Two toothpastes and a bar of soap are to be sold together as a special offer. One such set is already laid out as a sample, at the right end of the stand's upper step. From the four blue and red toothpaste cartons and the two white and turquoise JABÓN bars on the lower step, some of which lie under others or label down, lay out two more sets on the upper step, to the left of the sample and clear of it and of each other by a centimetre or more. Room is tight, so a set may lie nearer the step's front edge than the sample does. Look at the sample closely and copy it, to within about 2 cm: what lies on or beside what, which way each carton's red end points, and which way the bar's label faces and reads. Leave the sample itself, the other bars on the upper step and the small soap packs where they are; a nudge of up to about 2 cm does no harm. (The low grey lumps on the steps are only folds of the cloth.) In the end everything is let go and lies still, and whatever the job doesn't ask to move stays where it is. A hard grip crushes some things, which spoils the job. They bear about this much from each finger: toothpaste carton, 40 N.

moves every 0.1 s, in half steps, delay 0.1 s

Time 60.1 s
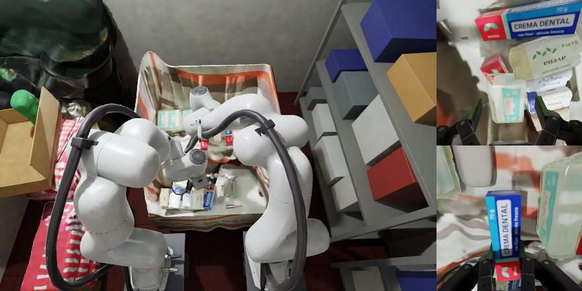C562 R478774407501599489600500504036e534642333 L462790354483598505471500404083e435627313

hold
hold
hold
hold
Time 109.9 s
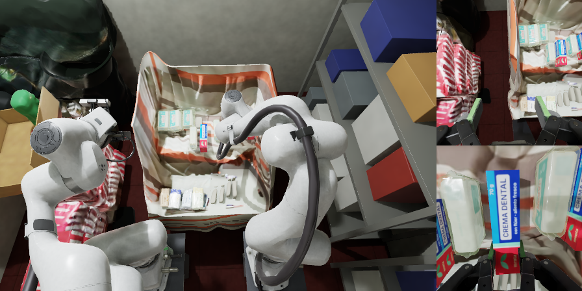C562 R511770411499600507600500509036e551632325 L406681358497586551600500504083e443642212

R498518500
R498512500
R498510500
R498510500
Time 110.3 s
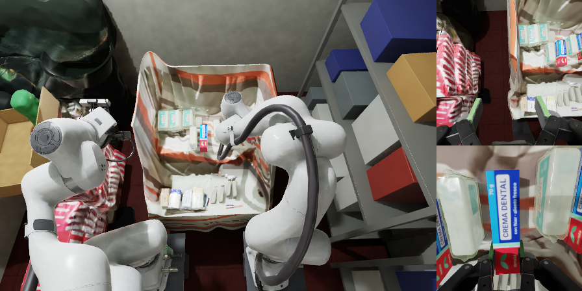C562 R511771411500600507600500509036e551632326 L406681358497586551600500504083e443642212

R498510500
R498510500
R498508500
R498508500
R498508500
R498508500500500500521
R498508500500500500521
R498488500500500500521
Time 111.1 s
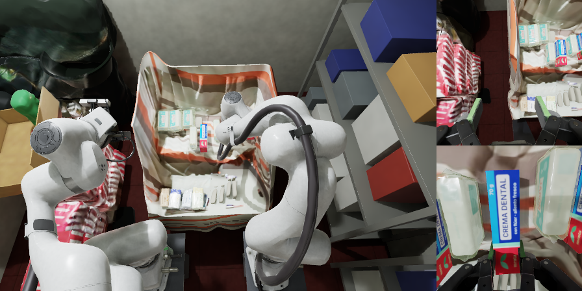C562 R511771411500600507600500509040e551632325 L406681358497586551600500504083e443642212

R498466500498500500513
R500412494
R501364482
R508326448
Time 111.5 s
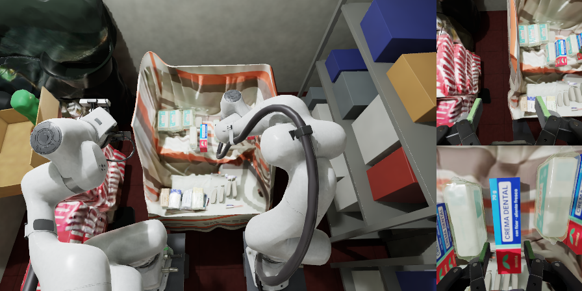C562 R510767413498600508600501508057e551631323 L406681358497586551600500504083e443642212

R514308415
R518322375496498494500
R525344343496498494500
R529388346498498492500
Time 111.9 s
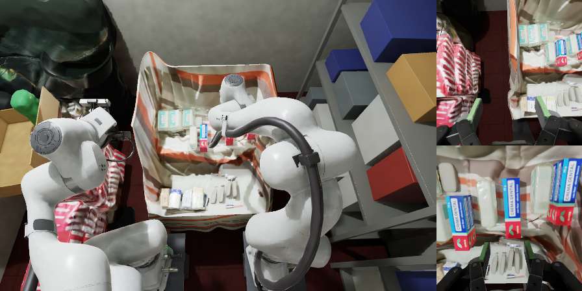C562 R507739406496600508600503507057e546621303 L406681358497586551600500504083e443642212

R532422362498498492500
R529460399498498494500
R523486429
R516500451494498498500
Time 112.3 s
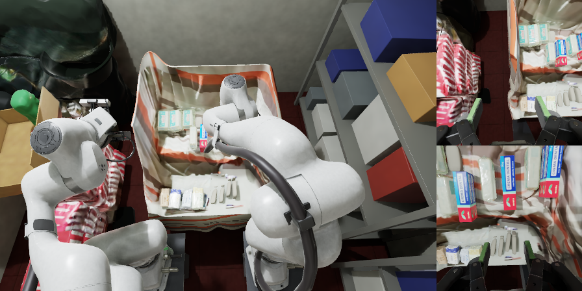C562 R510729394500600510600500507057e540616283 L406681358497586551600500504083e443642212

R510506463494498500500
R507506470492498502500
R507504476
R507498486
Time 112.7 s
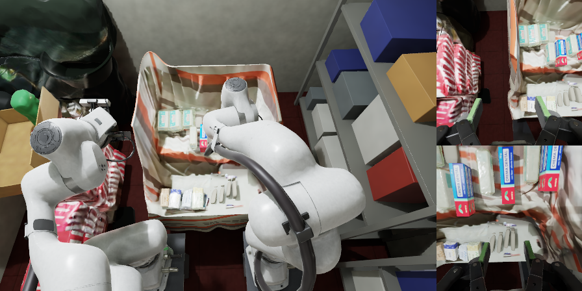C562 R510730390499600507600500508057e539615280 L406681358497586551600500504083e443642212

R506496494
R504496498
hold
hold
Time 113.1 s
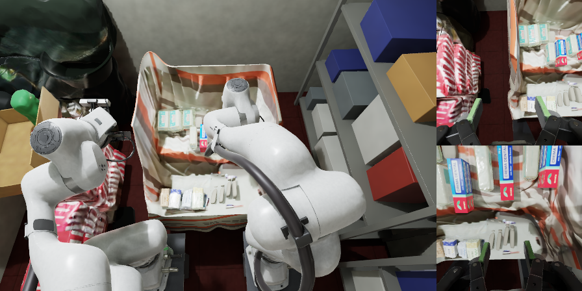C562 R512729389499600506600500508057e539615279 L406681358497586551600500504083e443642212

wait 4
R496502502
hold
hold
hold
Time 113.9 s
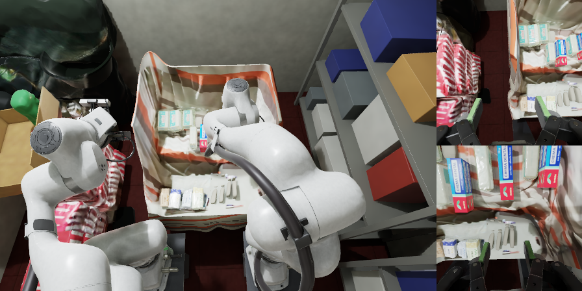C562 R511729389499600506600500508057e539615279 L406681358497586551600500504083e443642212

hold
hold
hold
hold
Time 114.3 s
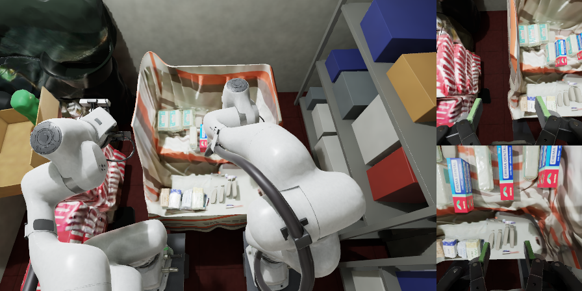C562 R512729389499600506600500508057e539615279 L406681358497586551600500504083e443642212

hold
hold
hold
hold
